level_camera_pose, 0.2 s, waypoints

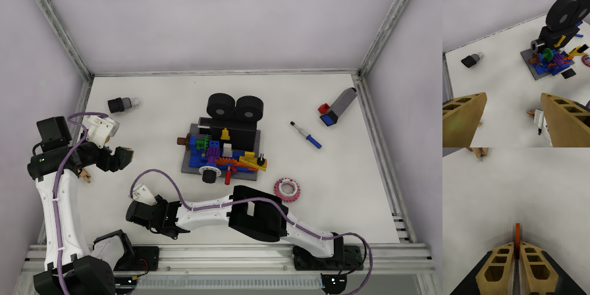R -260 953 323, -48 71 52, 73 0 68, 4. L -305 723 423, 38 67 63, 85 0 -52, 80. Camera 966, -2 87 49, 100 2 0
R435738331452571552573500568004 L424681356538567563585500448080

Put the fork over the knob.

R436730331453572551573500568000 L424681356538567563585501448080
